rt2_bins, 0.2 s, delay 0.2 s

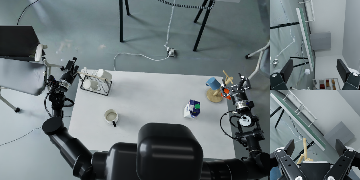R 517 -466 319, 99 17 1, 11 -70 71, 87. L 600 455 275, 97 -22 -7, 3 -15 99, 87. Camera -9 49 1222, 42 3 -91, 5 -100 -1

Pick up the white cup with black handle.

0 105 125 128 132 132 130 0 113 126 122 116 144 124 133
